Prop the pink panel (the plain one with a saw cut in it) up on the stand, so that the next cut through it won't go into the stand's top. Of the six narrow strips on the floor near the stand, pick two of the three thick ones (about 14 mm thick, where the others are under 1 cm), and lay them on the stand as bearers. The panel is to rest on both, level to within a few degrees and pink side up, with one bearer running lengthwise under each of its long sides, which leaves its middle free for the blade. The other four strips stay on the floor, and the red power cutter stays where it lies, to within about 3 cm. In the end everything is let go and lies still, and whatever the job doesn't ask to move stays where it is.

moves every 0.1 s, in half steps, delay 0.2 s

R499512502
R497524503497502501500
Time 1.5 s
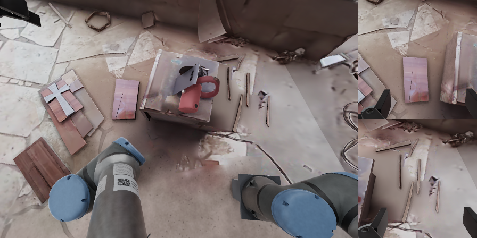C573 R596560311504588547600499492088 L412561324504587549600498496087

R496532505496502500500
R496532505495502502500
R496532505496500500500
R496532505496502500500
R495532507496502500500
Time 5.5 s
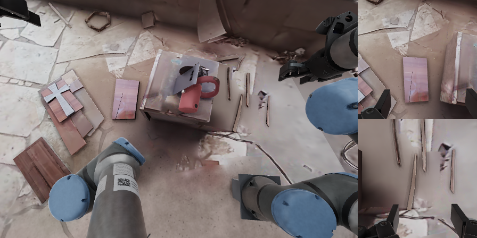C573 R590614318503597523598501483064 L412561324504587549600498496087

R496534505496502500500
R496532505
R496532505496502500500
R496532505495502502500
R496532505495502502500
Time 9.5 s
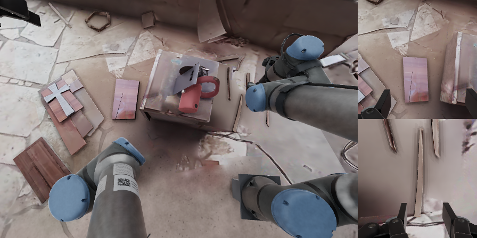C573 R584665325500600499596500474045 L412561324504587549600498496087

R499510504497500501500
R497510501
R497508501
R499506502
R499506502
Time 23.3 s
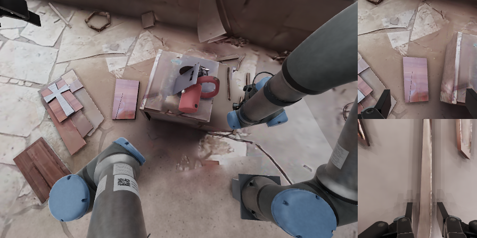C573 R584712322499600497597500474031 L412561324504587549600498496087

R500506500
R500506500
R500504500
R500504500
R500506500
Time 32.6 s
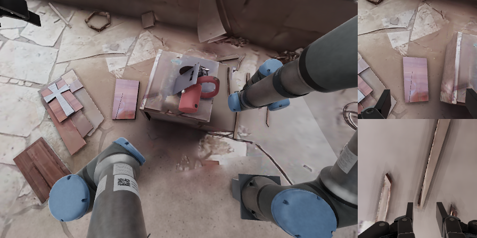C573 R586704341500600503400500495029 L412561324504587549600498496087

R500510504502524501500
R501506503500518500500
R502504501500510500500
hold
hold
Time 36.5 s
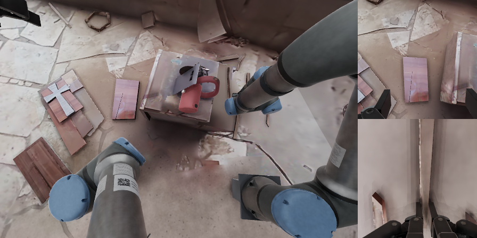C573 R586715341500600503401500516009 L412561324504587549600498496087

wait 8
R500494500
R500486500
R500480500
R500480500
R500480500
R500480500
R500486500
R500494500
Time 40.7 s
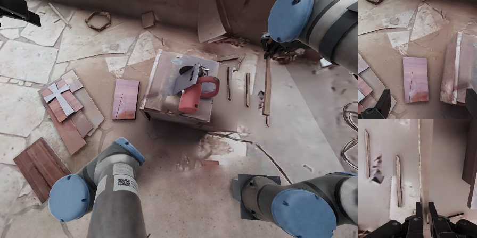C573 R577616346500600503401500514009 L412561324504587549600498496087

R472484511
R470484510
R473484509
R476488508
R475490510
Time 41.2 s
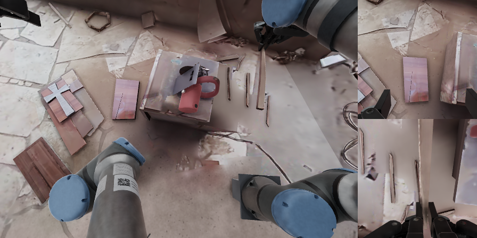C573 R569610348500600503401500514009 L412561324504587549600498496087

R472494511
R468494511
R468494511
R468494511
R468494511
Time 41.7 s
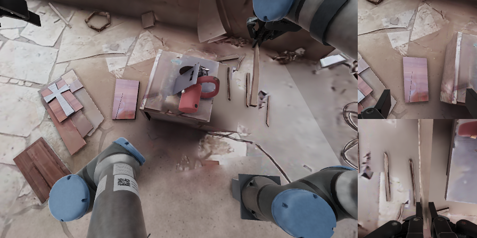C573 R563608350500600503401500514009 L412561324504587549600498496087

R476496508
R475498510
R473500509
R468500511
R468500511
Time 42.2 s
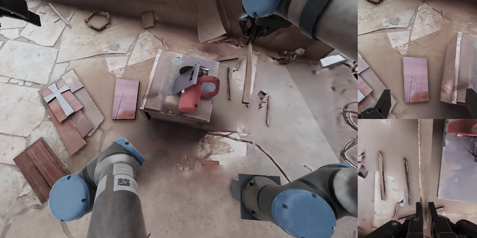C573 R557607352500600503401500514009 L412561324504587549600498496087

R468500511
R468500511
R469500509
R475500510
R474500507
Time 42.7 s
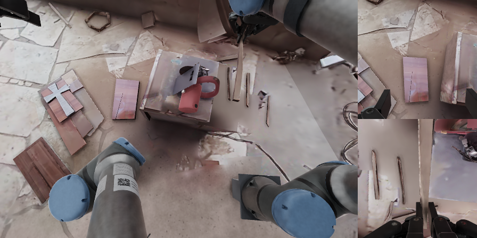C573 R550607355500600503401500514009 L412561324504587549600498496087

R473500509
R466500510
R468502511
R468502511
R468502511
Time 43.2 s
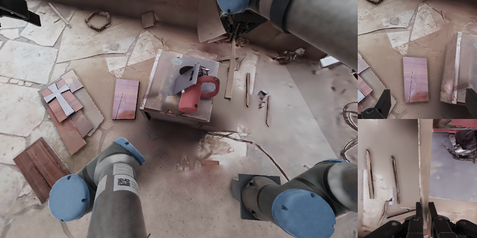C573 R543606356500600503401500514009 L412561324504587549600498496087

R468500511
R473500509
R473500509
R470500510
R468500511
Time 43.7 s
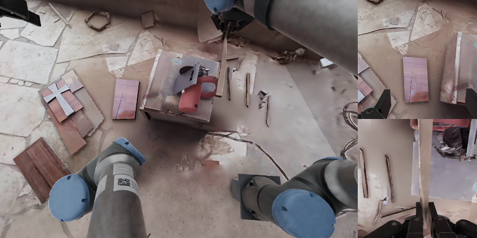C573 R537607358500600503401500514009 L412561324504587549600498496087

R469502509
R469502509
R466502510
R468500511
R473500509
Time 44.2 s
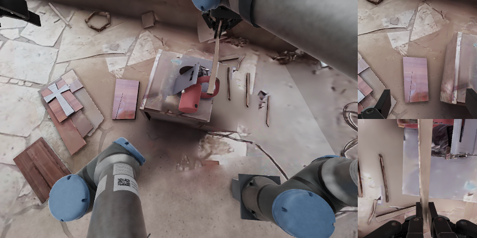C573 R530607360500600503401500514009 L412561324504587549600498496087

R473500509
R470502510
R468502511
R469502509
R469500509
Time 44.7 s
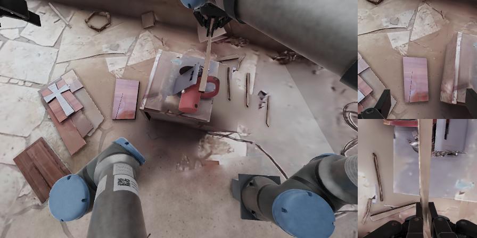C573 R523607362500600503401500514009 L412561324504587549600498496087

R466500510
R468500511
R473502509
R473502509
R470502510
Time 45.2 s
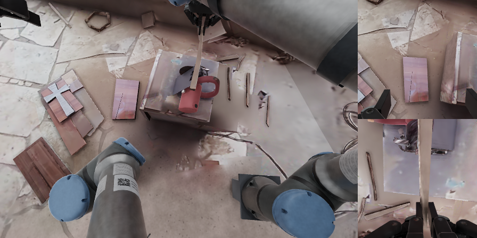C573 R516606365500600503401500514009 L412561324504587549600498496087

R466500510
R469502509
R469502509
R469502509
R466500510
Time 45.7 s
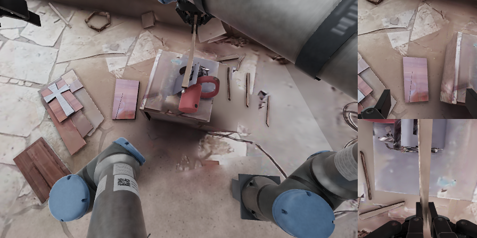C573 R510607366500600503401500514009 L412561324504587549600498496087

R473500509
R473502509
R471502508
R466502510
R468502511
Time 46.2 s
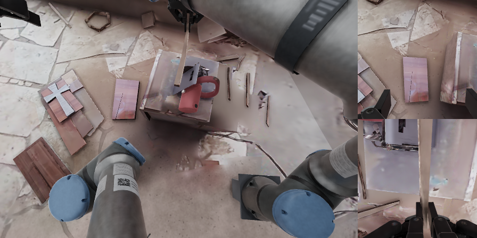C573 R503606368500600503401500514009 L412561324504587549600498496087

R468502511
R468502511
R466502510
R474502507
R474504507
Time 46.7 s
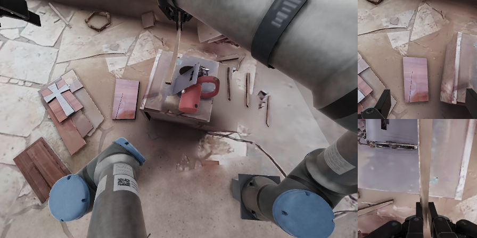C573 R496607371500600503401500514009 L412561324504587549600498496087

R473508509
R468510511
R469510509
R469508509
R467508508
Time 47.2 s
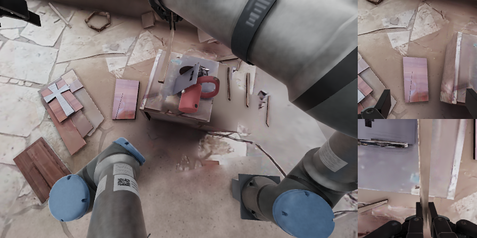C573 R490608373500600503401500514009 L412561324504587549600498496087

R473508509
R474512507
R476516508
R471520508
R471520508
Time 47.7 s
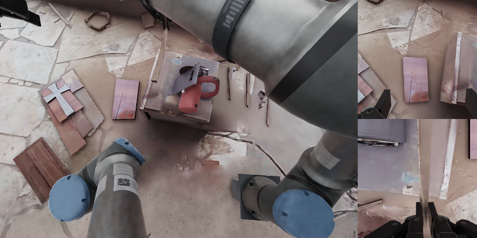C573 R484609374500600503401500514009 L412561324504587549600498496087

R471520508
R473518509
R476522508
R478524507
R479528505
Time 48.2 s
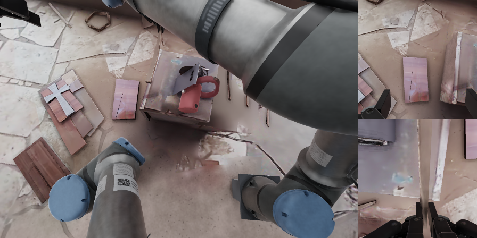C573 R478614376500600503401500514009 L412561324504587549600498496087

R478528507
R478528507
R481524505
R485526505
R486528503
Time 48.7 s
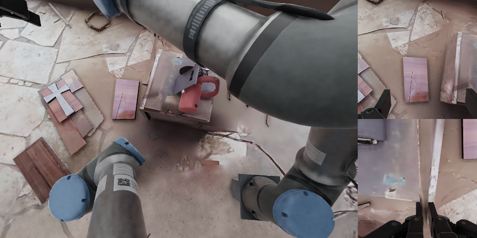C573 R473619377500600503401500514009 L412561324504587549600498496087

R486532503
R487534501
R488536504
R489536502
R490530503
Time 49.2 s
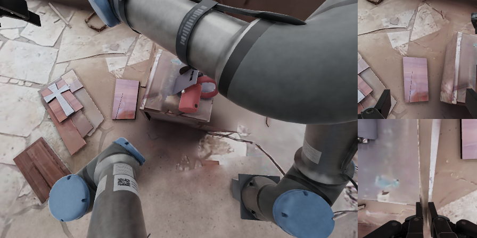C573 R470625378500600503401500514009 L412561324504587549600498496087

R491528501
R490530503
R489534502
R491536501
R491536501
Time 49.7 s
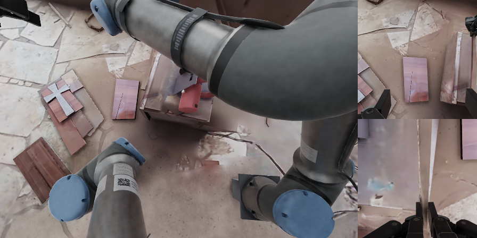C573 R468632378500600503401500514009 L412561324504587549600498496087

R491534501
R491532501
R494522500
R494522500
R493520502
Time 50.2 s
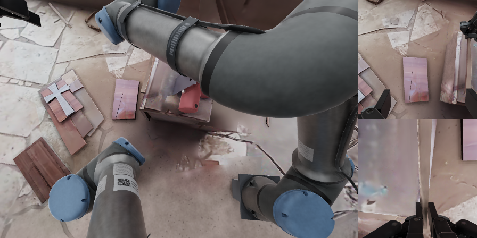C573 R466638379500600503401500514009 L412561324504587549600498496087

R493524502
R495520502
R493518502
R496518500
R494516500
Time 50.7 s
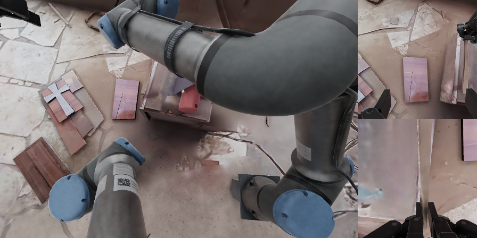C573 R465642379500600503401500514009 L412561324504587549600498496087

R496516500
R496516500
R497514501
R498512499
R498512499
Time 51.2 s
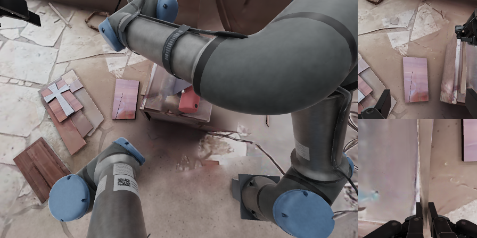C573 R464645379500600503401500514009 L412561324504587549600498496087

R496510499
R496510499
R496510499
R497510501
R497510501
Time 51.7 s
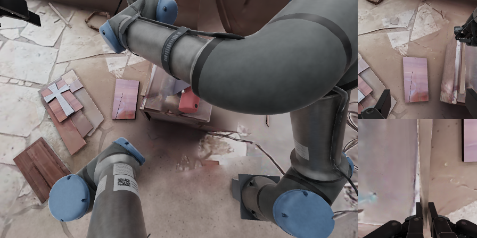C573 R464647379500600503401500514009 L412561324504587549600498496087

R497508501
R497506501
R497508501
R497508501
R498510499
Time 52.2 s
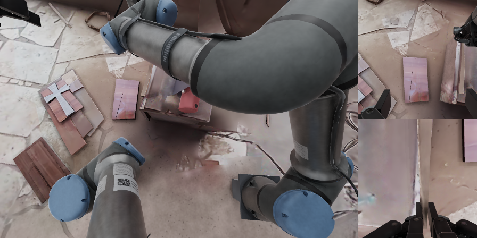C573 R464648379500600503401500514009 L412561324504587549600498496087

R498508499
R498508499
R498506499
R498504499
R498504499
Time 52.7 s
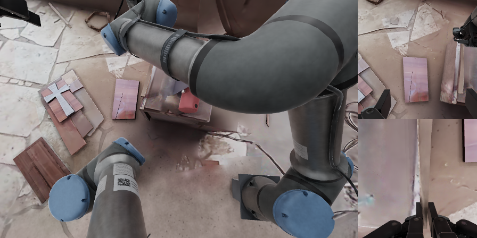C573 R463649379500600503401500514009 L412561324504587549600498496087

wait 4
R500508500
R500516500
R503522499
R503520499
R503516499500502500492
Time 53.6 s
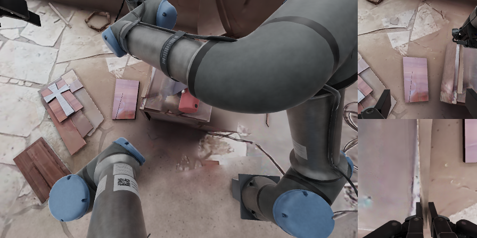C573 R463651379500600503401500514009 L412561324504587549600498496087

R502514501
R502514501
R502512501
R502510501
R502508501
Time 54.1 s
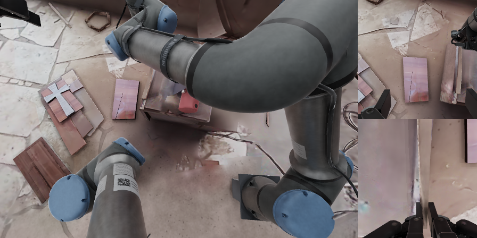C573 R463655379500600503401500514009 L412561324504587549600498496087

R503510499
R503510499
R503508499
R502506501
R502506501
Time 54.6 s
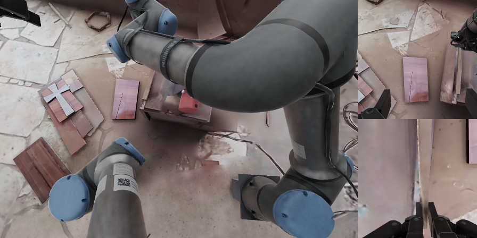C573 R464657379500600503401500514009 L412561324504587549600498496087

R502506501500502500492
R502506501
R502504501
R502506501
R502506501
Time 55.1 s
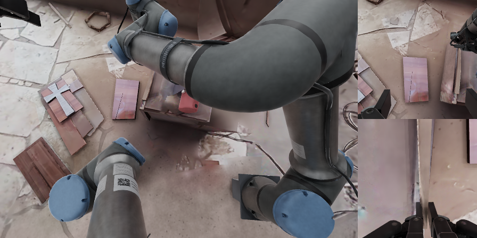C573 R464658379500600503401500515009 L412561324504587549600498496087

R502506501
R502504501
R502504501
R502506501
R502506501
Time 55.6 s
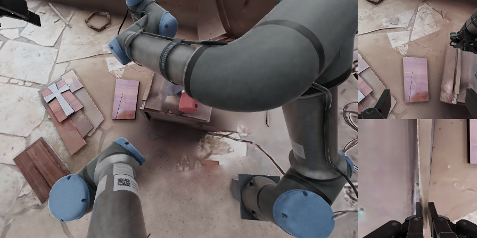C573 R463659379500600503401500515009 L412561324504587549600498496087

R502506501
hold
hold
hold
hold
